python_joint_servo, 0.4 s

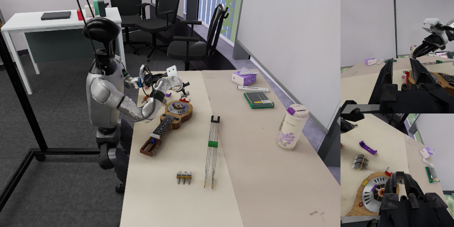R joints -64 -17 38 -3 -4 45 51, 329 110 150, 29 78 -56, 90 -1 44, 16. L joints 15 63 -34 -8 -27 -64 28, 232 205 153, 91 -22 34, -22 -97 -3, 36. Camera 257 -963 768, 1 81 -59, 100 -2 0
right.servo_j([-1.123, -0.289, 0.665, -0.056, -0.067, 0.788, 0.888])
right.gripper.move(0.016)
left.servo_j([0.257, 1.104, -0.598, -0.139, -0.477, -1.123, 0.496])
left.gripper.move(0.036)

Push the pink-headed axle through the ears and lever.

right.servo_j([-1.094, -0.076, 0.536, 0.094, -0.033, 0.935, 0.703])
right.gripper.move(0.000)
left.servo_j([0.414, 1.082, -0.575, -0.213, -0.571, -1.117, 0.664])
left.gripper.move(0.037)
